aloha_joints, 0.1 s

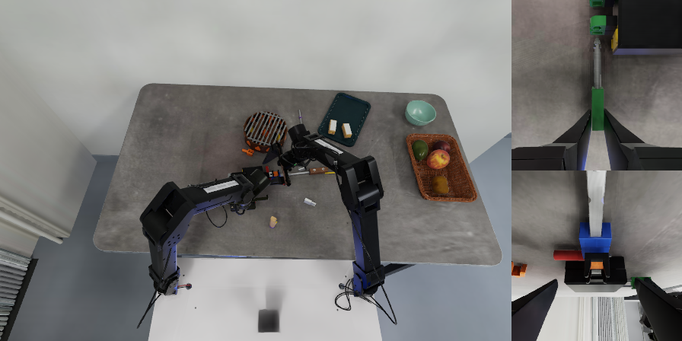R joints 22 127 95 -39 -46 112, 390 -7 47, -10 70 -71, -99 -15 0, 87. L joints -45 105 65 -40 -12 -53, 270 82 22, 25 5 -97, 14 -99 -2, 11. Camera -126 47 979, 49 -1 -87, 1 -100 2
[-0.794, 1.835, 1.131, -0.700, -0.210, -0.921, 0.12, 0.381, 2.218, 1.656, -0.680, -0.802, 1.954, 0.99]

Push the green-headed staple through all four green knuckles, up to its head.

[-0.794, 1.835, 1.131, -0.700, -0.210, -0.921, 0.00, 0.397, 2.232, 1.642, -0.628, -0.796, 1.989, 1.00]
